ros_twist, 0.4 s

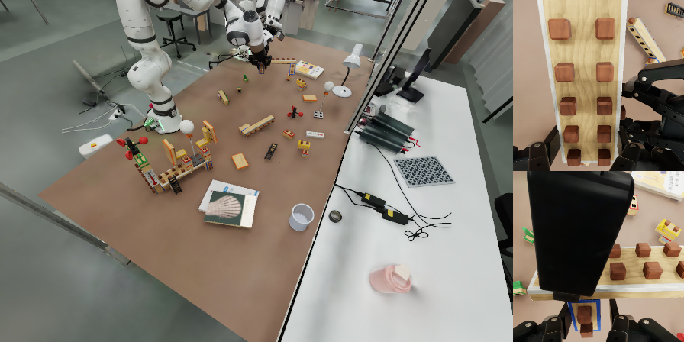R 348 -11 233, 2 50 -86, 96 24 16, 45. L 317 27 251, -1 -51 -86, 13 -85 50, 64. Camera 865 -1173 860, -23 55 -80, 89 46 6

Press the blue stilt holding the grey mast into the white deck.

right_twist: {linear: {x: 0.000, y: -0.055, z: 0.082}, angular: {x: 0.00, y: 0.00, z: -0.01}}
right_gripper: {position: 0.048}
left_twist: {linear: {x: -0.002, y: 0.000, z: 0.003}, angular: {x: 0.01, y: 0.00, z: 0.00}}
left_gripper: {position: 0.024}
